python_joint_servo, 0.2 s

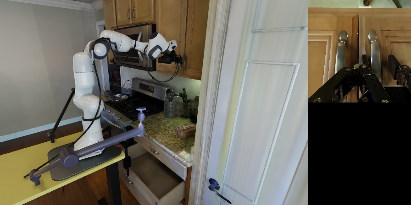R joints 12 2 -17 -104 19 159 -20, 749 -58 601, 82 2 -57, -3 100 0, 37. Camera -232 -983 725, 57 74 -34, 79 -61 0
arm.servo_j([0.206, 0.032, -0.297, -1.810, 0.325, 2.775, -0.347])
arm.gripper.move(0.037)

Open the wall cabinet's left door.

arm.servo_j([0.206, 0.030, -0.297, -1.810, 0.331, 2.769, -0.355])
arm.gripper.move(0.036)
